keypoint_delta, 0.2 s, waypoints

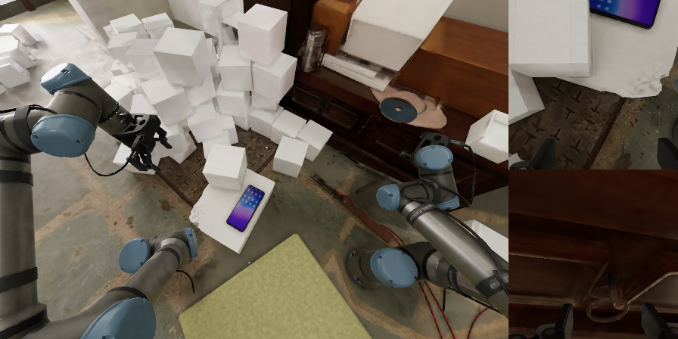R 690 698 412, 57 71 41, 75 -26 -61, 63. L -321 532 329, 26 97 -5, -19 0 -98, 87. Camera 923, -2 88 47, 100 3 0

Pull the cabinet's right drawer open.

R503505501500500500500500500 L500500500500500496501500505
